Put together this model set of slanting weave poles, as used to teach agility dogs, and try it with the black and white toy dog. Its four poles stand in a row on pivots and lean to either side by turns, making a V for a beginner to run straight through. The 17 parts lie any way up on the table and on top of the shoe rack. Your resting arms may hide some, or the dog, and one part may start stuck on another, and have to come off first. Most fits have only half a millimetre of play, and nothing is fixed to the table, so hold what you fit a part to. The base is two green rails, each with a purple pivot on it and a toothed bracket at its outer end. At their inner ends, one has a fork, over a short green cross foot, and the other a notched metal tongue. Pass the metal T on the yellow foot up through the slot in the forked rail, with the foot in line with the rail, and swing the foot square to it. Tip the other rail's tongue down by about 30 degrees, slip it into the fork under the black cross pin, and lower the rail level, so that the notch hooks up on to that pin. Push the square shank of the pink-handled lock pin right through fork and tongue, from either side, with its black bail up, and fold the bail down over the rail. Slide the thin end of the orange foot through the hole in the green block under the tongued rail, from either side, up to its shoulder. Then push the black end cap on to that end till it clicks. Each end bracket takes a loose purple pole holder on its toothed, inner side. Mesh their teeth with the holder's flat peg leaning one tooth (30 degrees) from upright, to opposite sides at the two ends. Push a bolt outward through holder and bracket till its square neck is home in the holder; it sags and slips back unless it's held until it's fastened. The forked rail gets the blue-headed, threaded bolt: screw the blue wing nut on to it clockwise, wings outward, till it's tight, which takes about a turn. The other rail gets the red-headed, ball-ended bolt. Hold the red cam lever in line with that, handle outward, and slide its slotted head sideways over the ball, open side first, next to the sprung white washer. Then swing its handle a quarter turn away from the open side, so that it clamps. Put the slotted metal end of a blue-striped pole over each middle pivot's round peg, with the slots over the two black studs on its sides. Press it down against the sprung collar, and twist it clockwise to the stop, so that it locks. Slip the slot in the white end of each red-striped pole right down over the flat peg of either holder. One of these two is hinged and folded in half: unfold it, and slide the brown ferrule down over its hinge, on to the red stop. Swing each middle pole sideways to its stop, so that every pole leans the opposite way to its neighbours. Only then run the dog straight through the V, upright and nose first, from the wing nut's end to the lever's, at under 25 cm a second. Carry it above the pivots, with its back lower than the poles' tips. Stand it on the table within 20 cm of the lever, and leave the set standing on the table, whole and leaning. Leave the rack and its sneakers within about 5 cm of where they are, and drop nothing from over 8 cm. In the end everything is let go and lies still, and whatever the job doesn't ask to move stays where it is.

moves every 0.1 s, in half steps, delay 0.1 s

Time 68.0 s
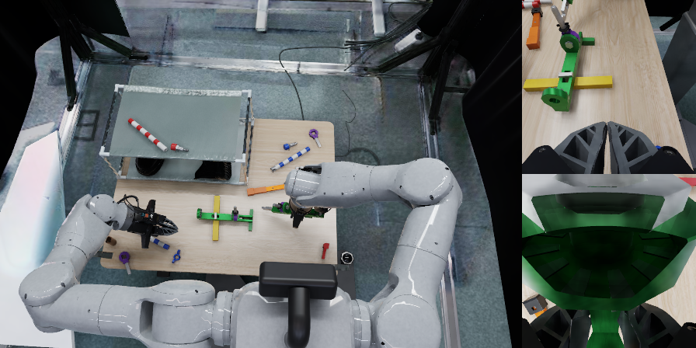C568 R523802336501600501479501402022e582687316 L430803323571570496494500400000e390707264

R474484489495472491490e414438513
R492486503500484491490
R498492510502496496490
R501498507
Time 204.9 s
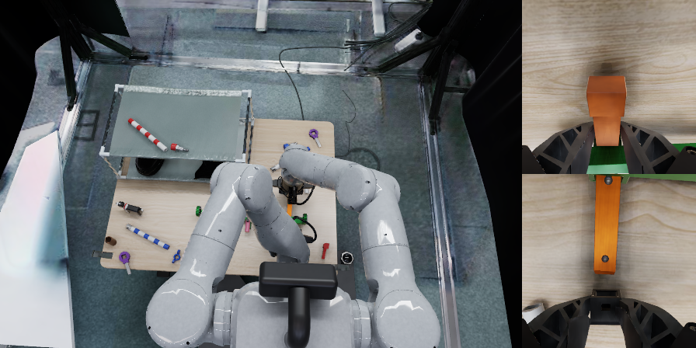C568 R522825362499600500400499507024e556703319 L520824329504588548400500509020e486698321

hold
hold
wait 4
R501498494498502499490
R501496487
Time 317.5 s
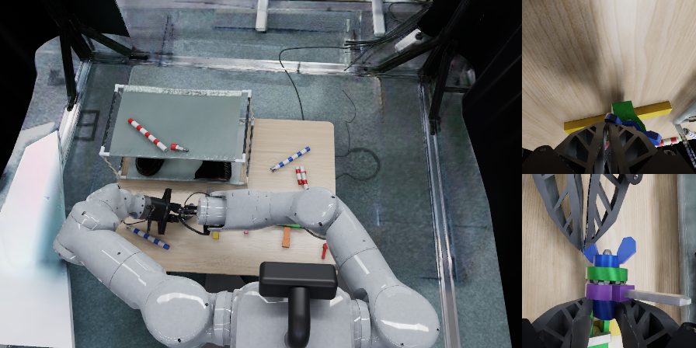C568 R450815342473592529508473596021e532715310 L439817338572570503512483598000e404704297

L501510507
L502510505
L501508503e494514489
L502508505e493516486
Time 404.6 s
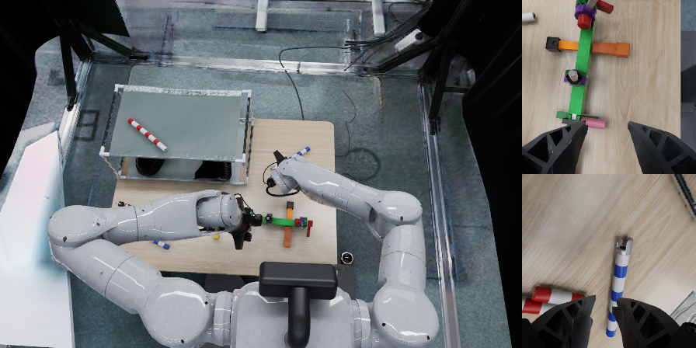C568 R520811382501589546446462575021e578726309 L489793321531595507500507400035e400700293

R494506513498506504500
R494506513498504504500
R496508509498504504500
R497506512499506502500
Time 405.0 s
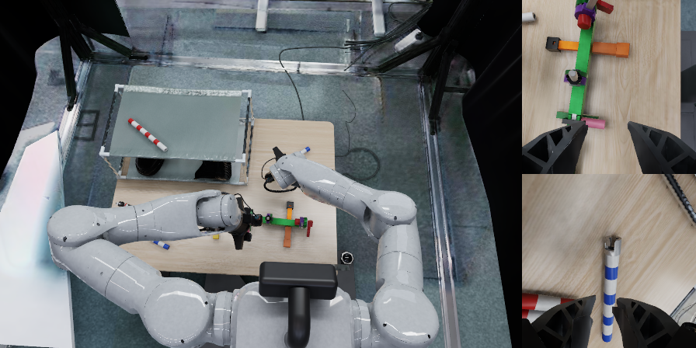C568 R519812385500589545450461577021e575726310 L489793321531595507500507400035e400700293

R496506509499506502500
R497504503
R501504498
R501504498
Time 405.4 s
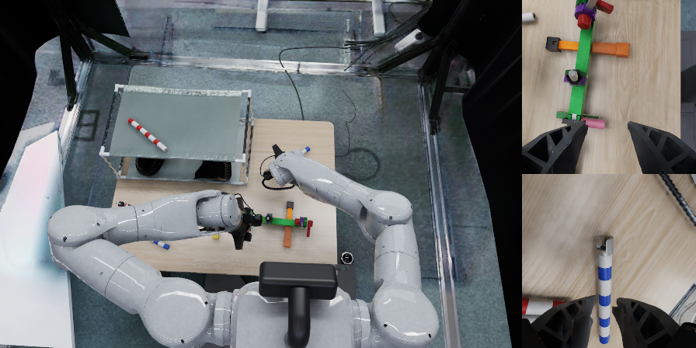C568 R518812386501589545452461578021e573727310 L489793321531595507500507400035e400700293

R501504498
R501504498
R502504496
R502504496
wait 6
R500520509
R500536515
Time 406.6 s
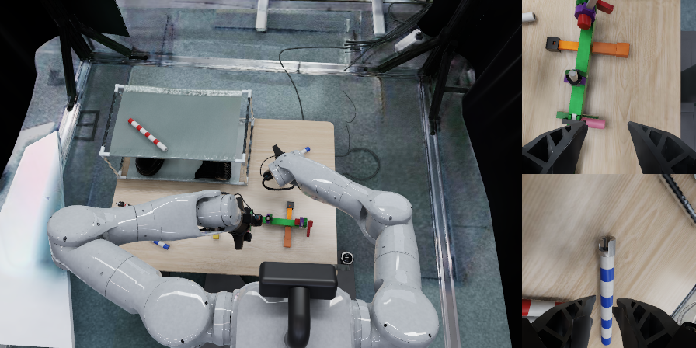C568 R518814387501589545452460578021e572728309 L489793321531595507500507400035e400700293

R499540513497498501500
R498532510
R501524512
R499522508
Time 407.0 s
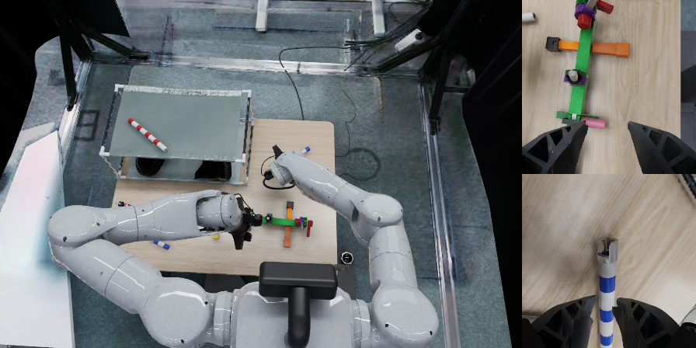C568 R518820389500590544452461578021e568730309 L489793321531595507500507400035e400700293

R498516505
R498514504
R499514506
R499514506
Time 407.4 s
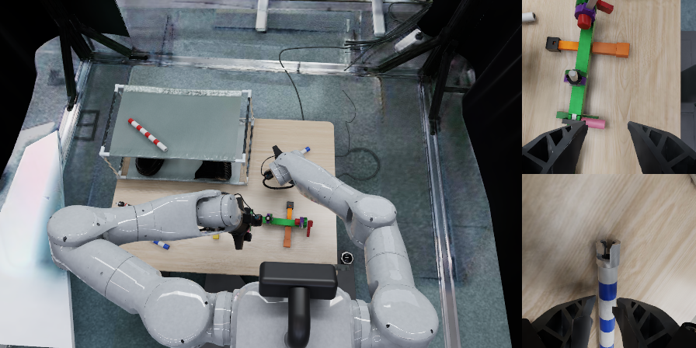C568 R518823391500590544452461578021e564731309 L489793321531595507500507400035e400700293

R498514505
R498508504
hold
hold
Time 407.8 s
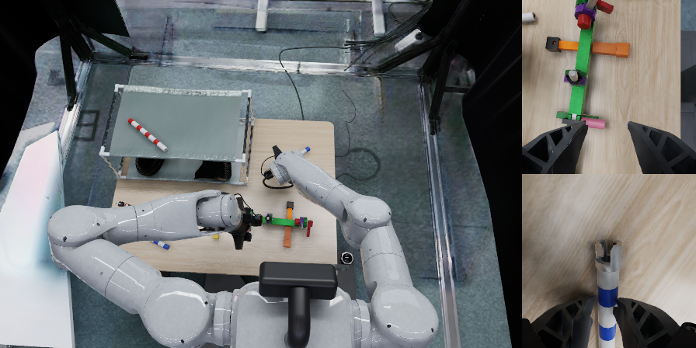C568 R518825392500590544452461578021e562731308 L489793321531595507500507400035e400700293

hold
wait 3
R500500500500500500485
R500500500500500500485
R500500500500500500491
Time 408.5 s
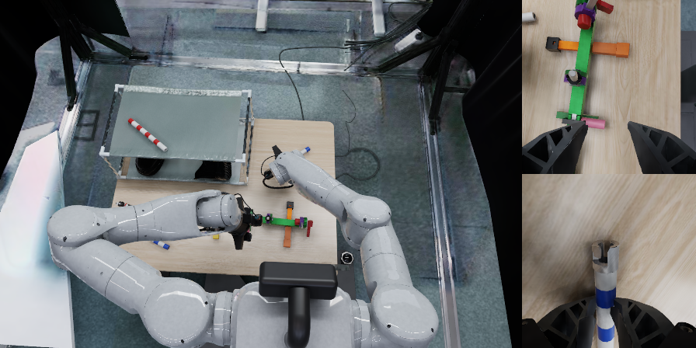C568 R518825392500590544452461578016e562731308 L489793321531595507500507400035e400700292

R500500500500500500491
R500500500500500500491
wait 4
R500482500 L502498496490492489500
R500466500 L503498493477486479500
R501448503501502503490 L499500497469480476500
R502442501500504504490 L500500500467478475500
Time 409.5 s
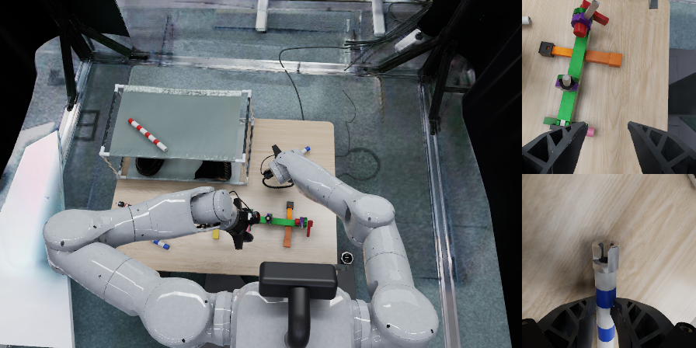C568 R518820391500590544452462579016e566730309 L491792318543590496508492401035e398700290

R501440492493514516490 L498500499464476471500
R501440483486524527490 L497500497463476471500
R505442478482532536490 L497502497459474469500
R505444474479536543490 L499500497457474468500
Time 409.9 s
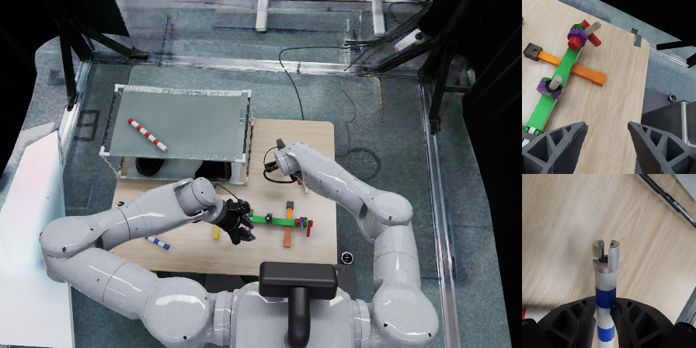C568 R517809387490593536472463588016e576728308 L492791317564574481518461410035e397702287

R507450468476538544490 L496502498461476470500
R508454466476538544490 L497504497463478471500
R504456465476538544490 L499504493464478473500
R507458464475538542490 L499506493465480476500e504534495
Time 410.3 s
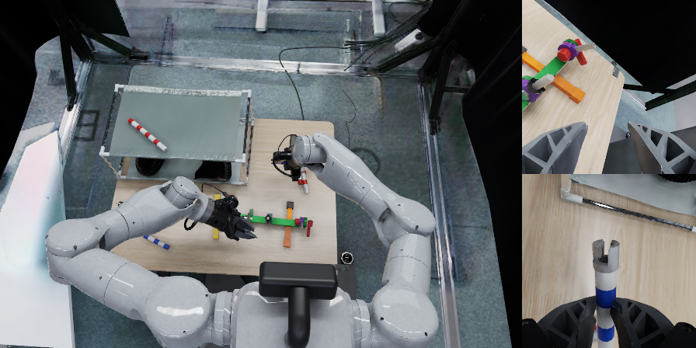C568 R518799380468591525508476597016e587730303 L493790316582551475520434428035e398706287

R506462461477538542490 L500506491467482477500e506536496
R507466459476540544490e536548437 L500504496467480475500
R509476454474538543490e529554428 L498502495470482478500
R506480450474538545490 L498504495472484479500
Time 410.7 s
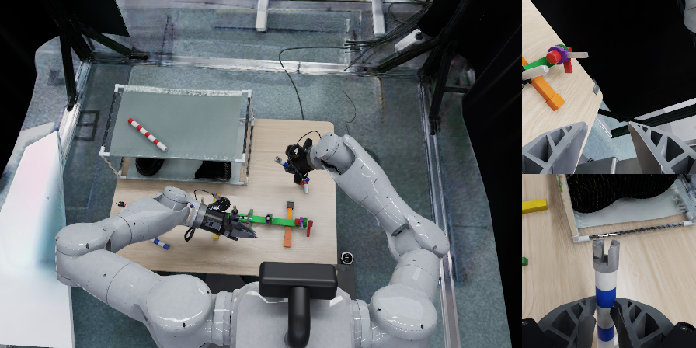C568 R518791372447582522538500592016e594738291 L493789315593530477514416448035e399712287

R509492445476540544490 L501504494475486482500
R510500441474540543490 L499508493478488486500
R509506434473538543490 L498504495488494493500
R508504436474538543490 L497506497
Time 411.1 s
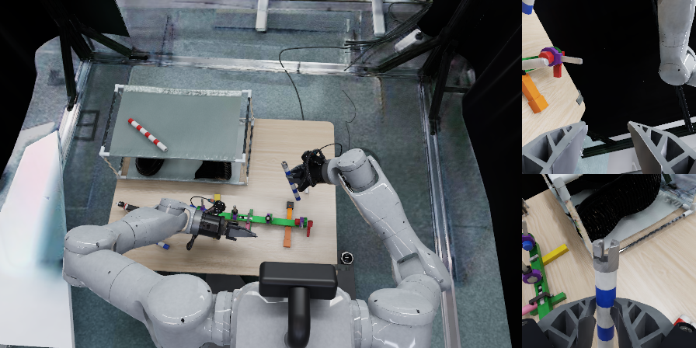C568 R520789362429566526557531576016e595749273 L493790314597516481508408461035e401716287

R506506435474538545490
R506506435474538545490e480534382
R508506436474538543490e475524382
R509506434474538543490
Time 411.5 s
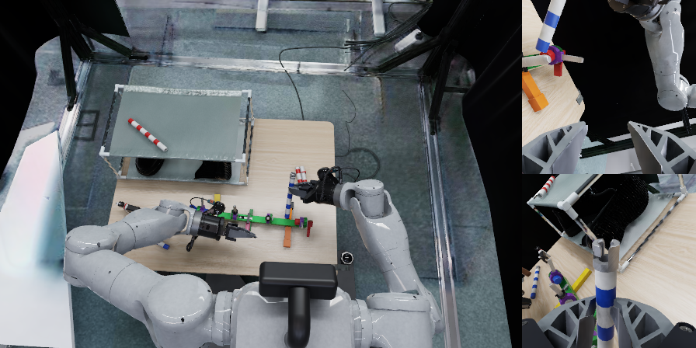C568 R521789350420546537560562552016e590757251 L493790314597517482508408461035e401717287

R508506438475536542490
R506506441476534540490
R505502448478532536490e464492408
R506502450478530534490e471484416
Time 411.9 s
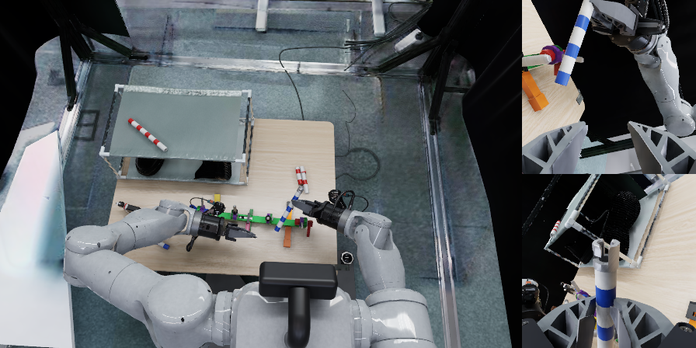C568 R522789339420530552547584526016e581758230 L493790314597517482508408461035e401717287

R506504450482526531490
R506504452482528531490
R505502454482528531490
R503502458483526530490e466472437
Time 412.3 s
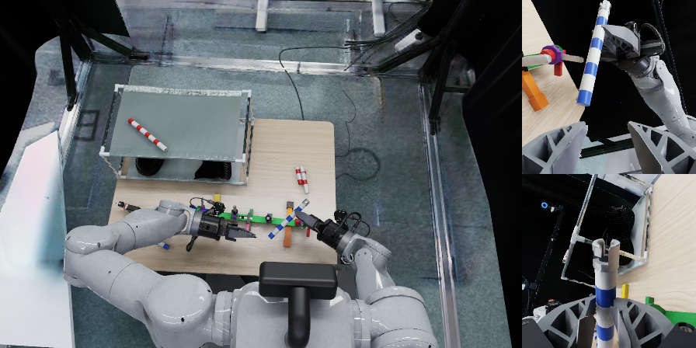C568 R523789331425519564530595507016e574754216 L493790314597517482508408461035e401717287

R503502464485520524490e479474449
R500504465487516520490
R499500482493510512490
R501500494
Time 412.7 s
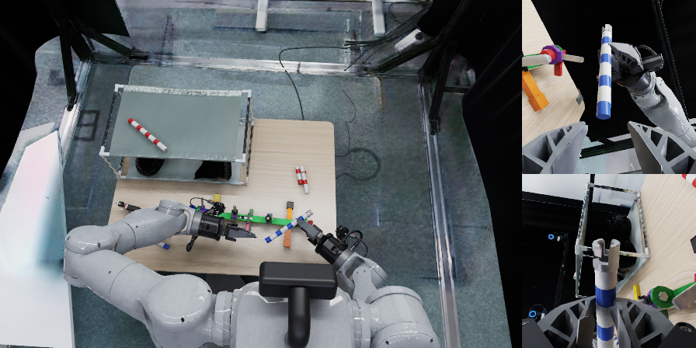C568 R524789325431515571516599495016e569751207 L493790314597517482508408461035e401717287

R500496500
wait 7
L517504496
L533508495499502497500
L538504493
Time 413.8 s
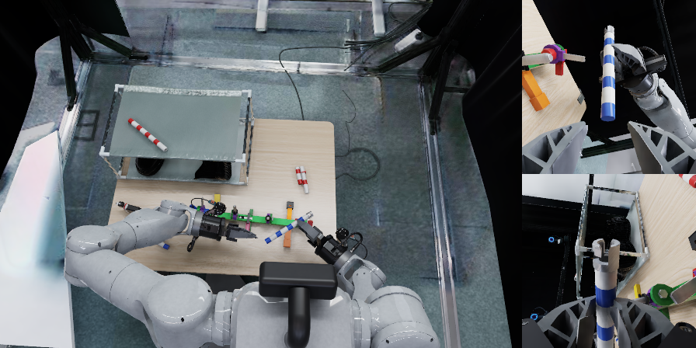C568 R524789325431515571516599495016e568750207 L496791313597516481508408462035e402718287

L532504497
L525504498
L523500497
L518500499
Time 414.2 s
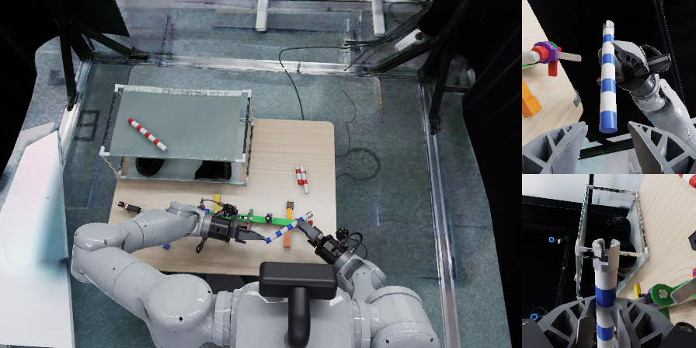C568 R524789325431515571516599495016e568750207 L501792312597516480507408462035e404720289

L516500498
L512500499
L512498499
L512498499
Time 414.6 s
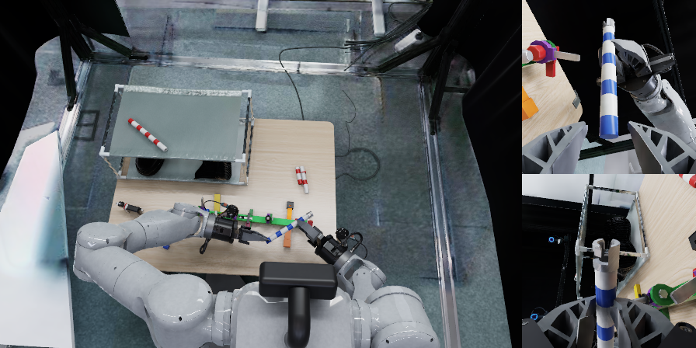C568 R524789325431515571516599495016e568750207 L503793312597516480507408462035e405721290

L513498499
L511498500
L506498501
hold
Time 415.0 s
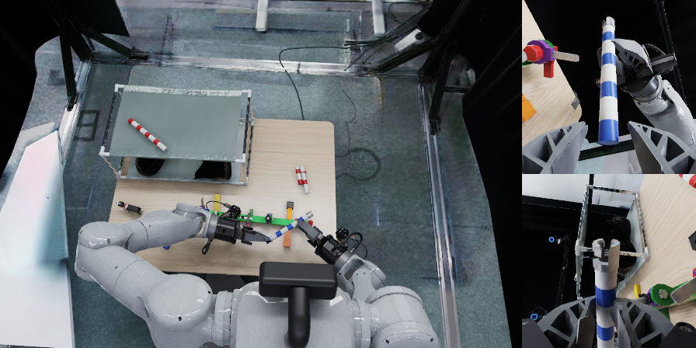C568 R524789325431515571516599495016e568750207 L505793311597516480507408462035e405721290

hold
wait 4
L500498500500500500471
L500498500500500500471
L500500500500500500483
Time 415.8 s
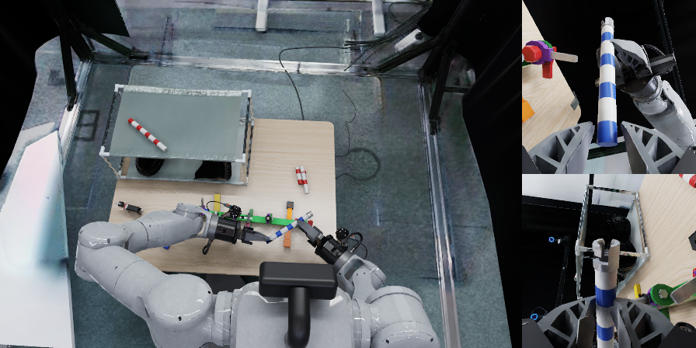C568 R524789325431515571516599495016e568750207 L505792311597515480507408462016e405721290

L499500502500500500492
L499500502500500500492
L499500502500500500492
hold
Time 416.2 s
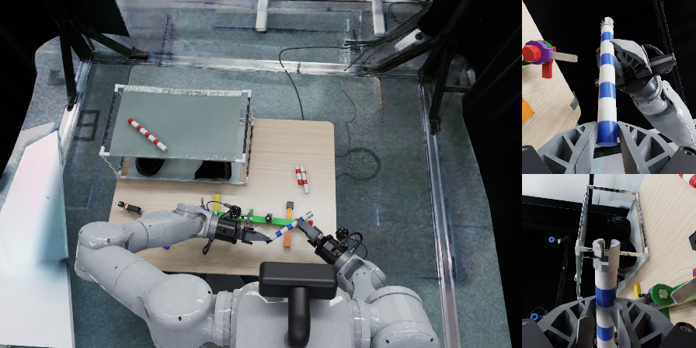C568 R524789325431515571516599495016e568750207 L505792311597515480507408462016e405721290

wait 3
R500500500500500500514
R500500500500500500507
hold
hold
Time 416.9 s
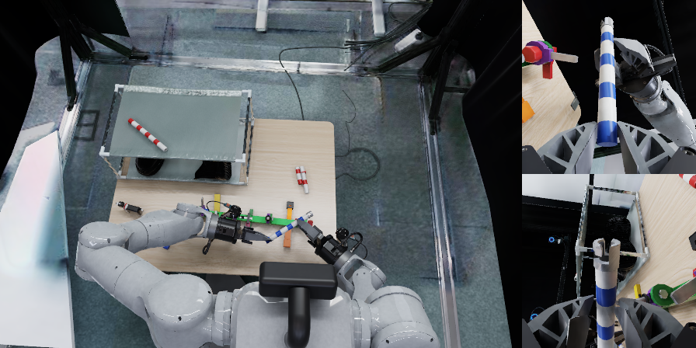C568 R524789325431515571516599495023e568750207 L505793312597515480507408462016e405721290

hold
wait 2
R500500500500500500508
R500500500500500500508
R500500500500500500506
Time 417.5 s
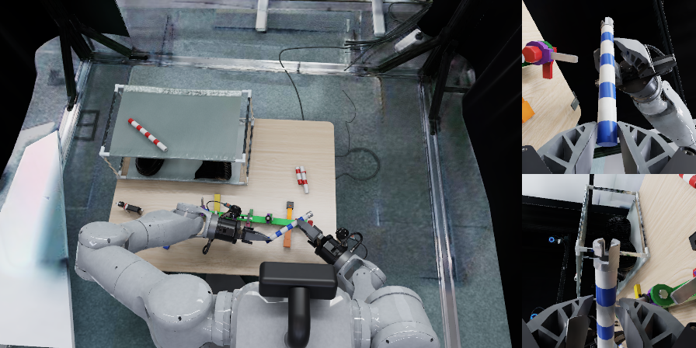C568 R524789325431515571516599495029e568750207 L505793312597515480507408462016e405721290

hold
hold
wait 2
R506498496
R511498490
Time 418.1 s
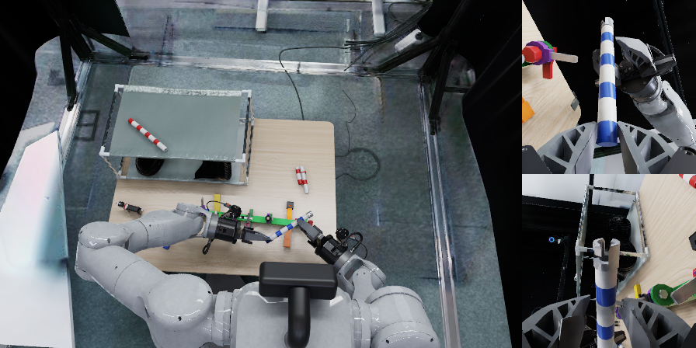C568 R524789325431514571516599496031e569750206 L505793312597515480507408462016e405721290

R524496475
R531496470
R531498470e531476479
R519500482e527484488
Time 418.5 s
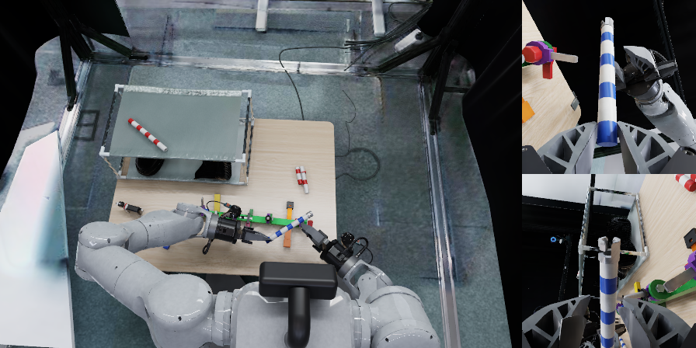C568 R528787320431514571516599496031e571747203 L505793312597515480507408462016e405721290

R515500485
R516496488
R517498486
R515500487
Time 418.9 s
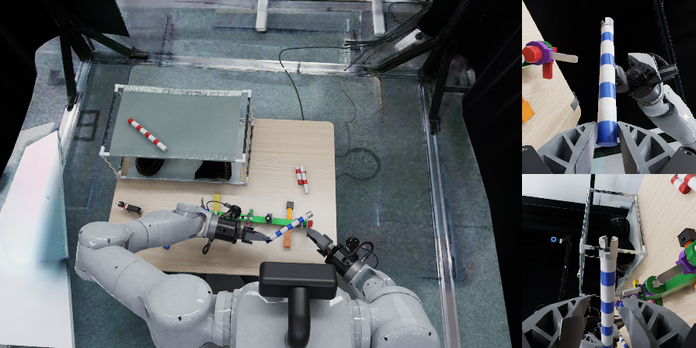C568 R531787317431514571516599496031e574744201 L505793312597515480507408462016e405721290

R514500489
R513498490
R513498490
R510500491e519490495
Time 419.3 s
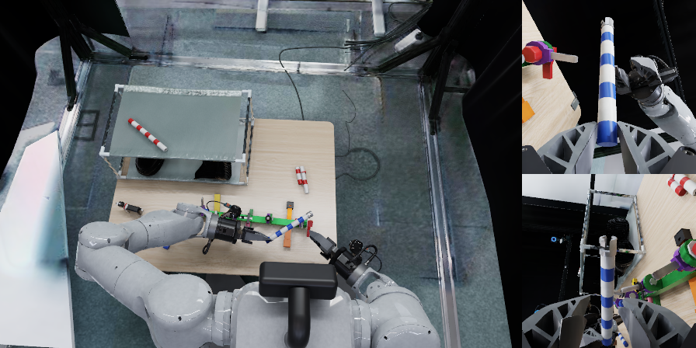C568 R533787315431514571516599496031e575743199 L505792312597515480507408462016e405721290

R507500494e518494499
hold
hold
hold
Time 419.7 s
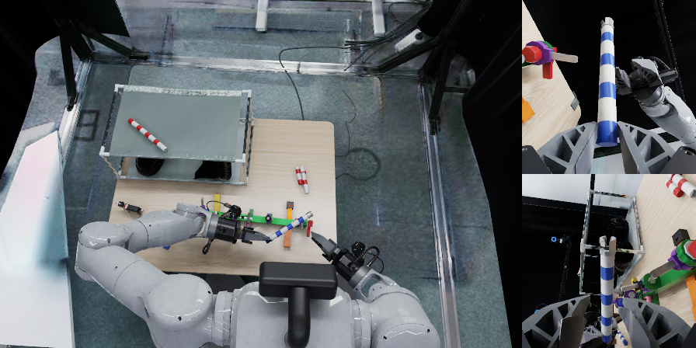C568 R534787314431515571516599496031e577741199 L505792312597515480507408462016e405720290

hold
L496494505516502503490
L491490511533506505490
L489482519546508505490
L490478522550508505490
L488476523554508506490
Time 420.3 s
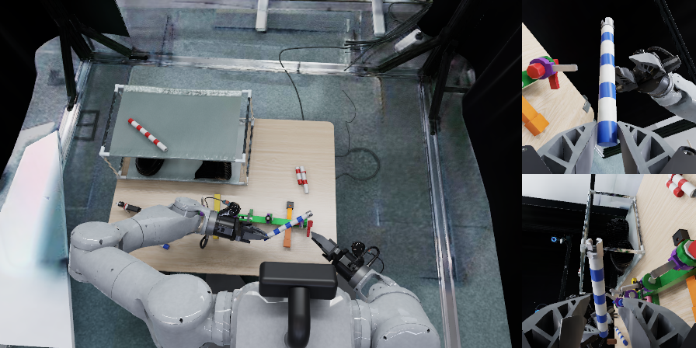C568 R534787314431515571516599496031e577741199 L503791314595525481508423436016e402716288

L488476523556508507490
L487474525559510506490
L487474525560512507490e478480466
L486474527562512508490e478482464
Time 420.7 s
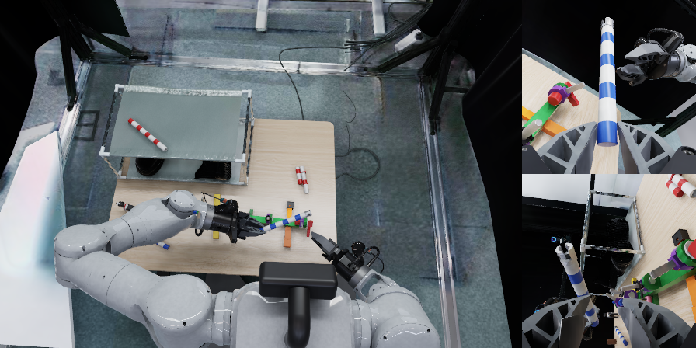C568 R534787314431515571516599496031e577741199 L499787319592538488506457410016e398711284

L487472525560512507490
L486472522560516509490
L486472527559518510490
L486472527558520512490
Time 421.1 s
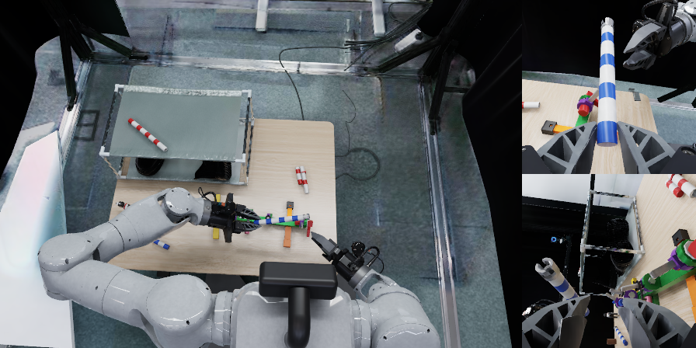C568 R534787314431515571516599496031e577741199 L496783324588548496496499400016e394706278

L486472527557522514490
L486472527557524514490
L488472527556524516490
R497496503512486499500 L487472525556526518490
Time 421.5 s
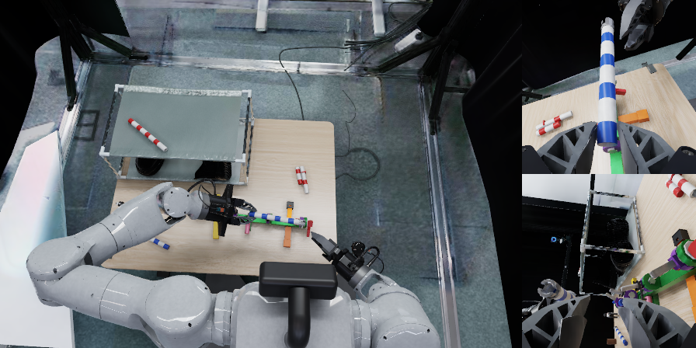C568 R534787314431515571516599496031e580742201 L492779330581558504477538410016e392703275

R494492504521472496500 L488470523556528518490
R494492508527462492500 L487472525553528519490
R492488509532458492500 L487474525550528520490
R493488512534456491500 L487472525549530522490
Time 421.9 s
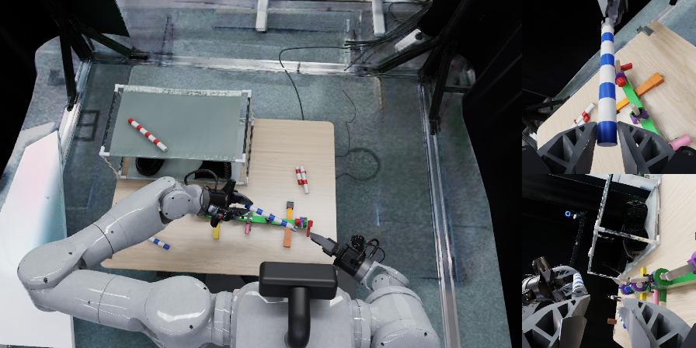C568 R532784314416505554517597518031e590745211 L489774335573567512453562437016e391700272

R492488514536454492500 L487472525549532522490
R492488514539452491500 L487472525549534523490
R494490515542452490500 L487474525546534524490
R493492516543454491500 L487474525543536527490
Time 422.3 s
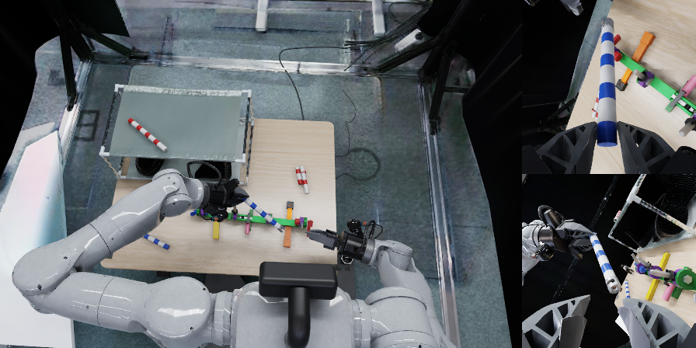C568 R530782315403499523511587549031e601748230 L485770340564574520430567475016e391699271

R493494516544456489500 L485474524542536529490e500506500
R491496516546456490500 L487474525540536528490e501508503
R493496516548456490500 L491476520534534526490
R492498518550458491500 L492480518533532525490
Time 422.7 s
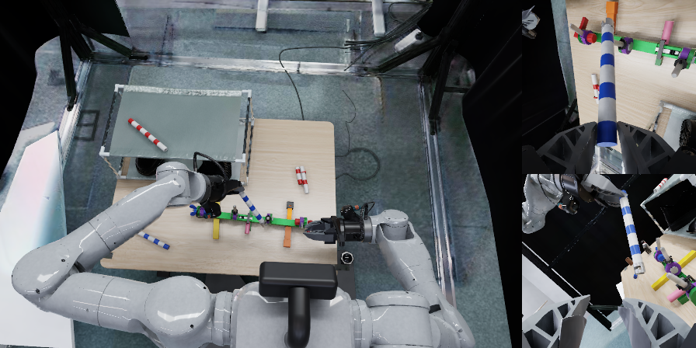C568 R528782316400504491496566575031e605748250 L482766345554580527416552512016e391699272

R491498520549460493500e505482598 L492480518531530524490
R490500518549460493500e510470598 L491480516529530524490
R494504513550458491500 L492480518527530523490
R497500512530474496500 L498488510516516514490
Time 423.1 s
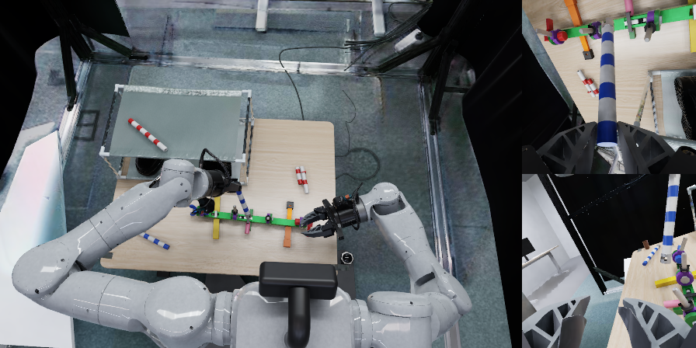C568 R526782318407516466474536590031e605745266 L479762349545583533414531540016e391699273

R500498509510492498500 L503494503505504504490
R504502502
hold
hold
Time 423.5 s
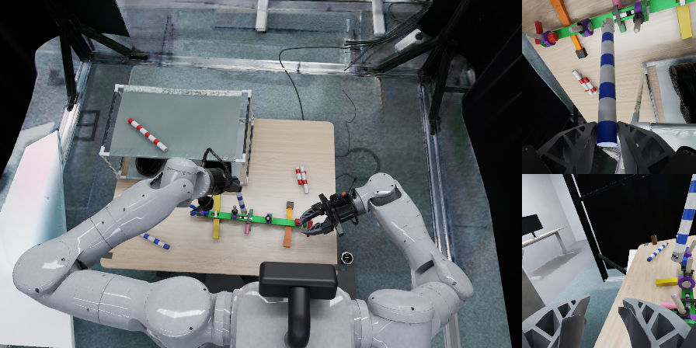C568 R526782319409518464471532590031e606742273 L479762349544583534414529542016e391699274

hold
R497502503520484498500 L496494505509510508490
R493506506541468496500 L491488511519520517490
R494504513552460496506 L493486512521522518490
R495506515552460496506e496454568 L495488511520520515490
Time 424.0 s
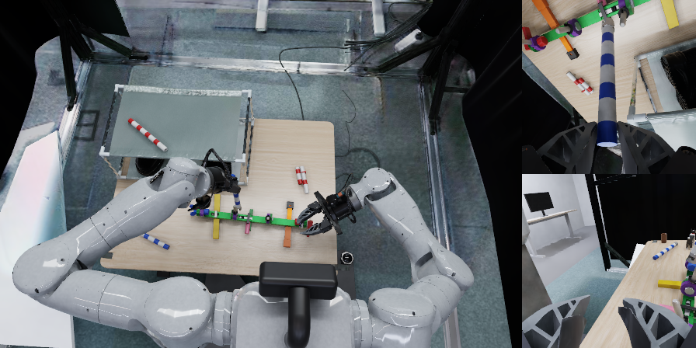C568 R525784319416528454455511588033e605738279 L477760351540583538417516553016e391698274

R494508513552460496505 L499494506511512509490
R493508512551460498500
R491506511550458500500
R491508511550458500500e490470537
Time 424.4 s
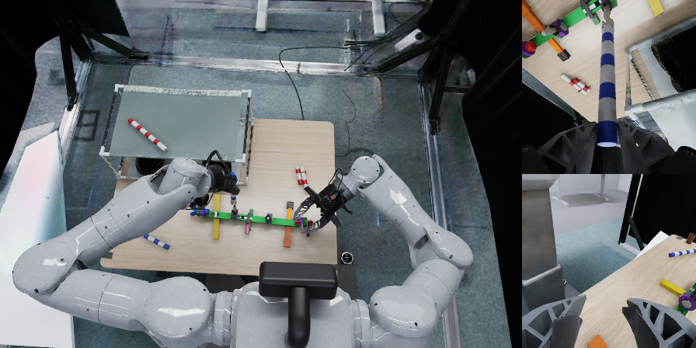C568 R524786321431548446431482570037e604732289 L477759352539583540419510558016e391698274

R488506512549458502500
R491508511547456503500
R489508510546456505505
R489510510547456503505e495474526
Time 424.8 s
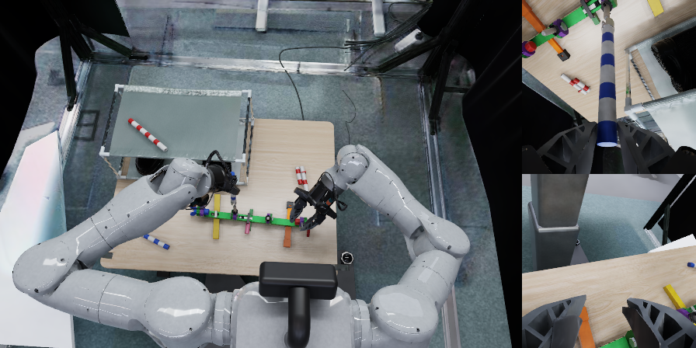C568 R523789323447566447415461536039e602729294 L477759352539583540419510558016e391698274

R489510510546454505500e495470526
R495510511545450502500
R491512511542452503500
R486512507544456500500
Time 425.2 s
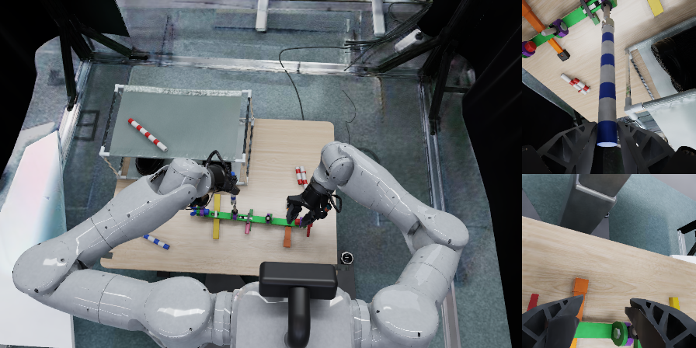C568 R522792325463582456411455492042e600722299 L477759352539583540419510558016e391698274

R489506504522470505500e483304589
R504510506519462502500e461294594
R523520527532450497500e453338573
R530526531543436492500e452384551
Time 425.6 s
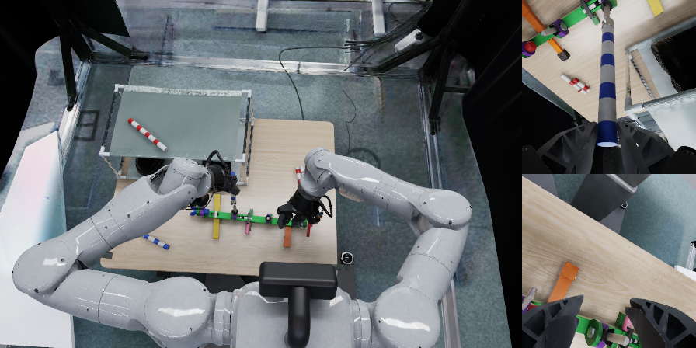C568 R516794325467587462418454466042e597708307 L477759352539583540419510558016e391698274

R524528526545430491500e457432534 Le498488499
R506526516538436493500 Le498488499
R492524508528446495500
R489524504524452495500
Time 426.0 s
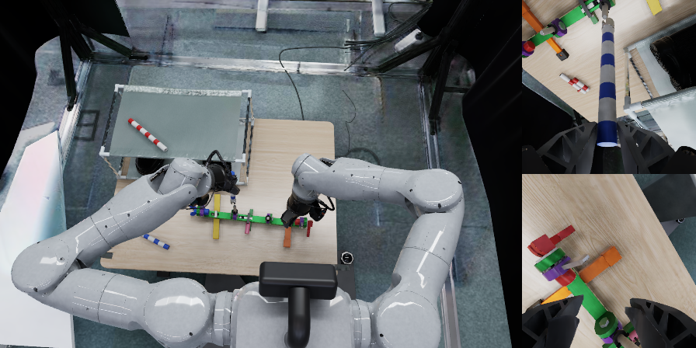C568 R519800329486597478442474423042e590697313 L477759352539583541419509558016e391697274

R488524503522456494500e454474521
R489524504519458495500e447462522
R494522513523456493500
R494524515523460493500
